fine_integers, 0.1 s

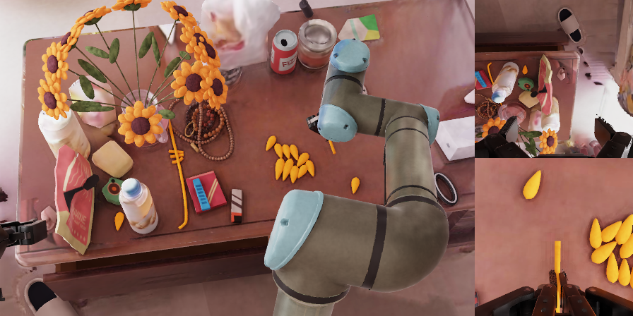R 666 -344 53, -1 0 -100, -9 100 0, 5. L 371 289 420, 49 1 -87, 3 100 2, 88. Camera -2 -27 1297, 45 -6 -89, -14 -99 0
66552,-34401,5345,1369,-31333,-61,465,37116,28862,42020,410,26312,193,8759

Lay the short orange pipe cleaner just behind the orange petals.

66663,-34458,5666,1369,-31359,-43,3,37118,28863,42026,411,26310,194,8760
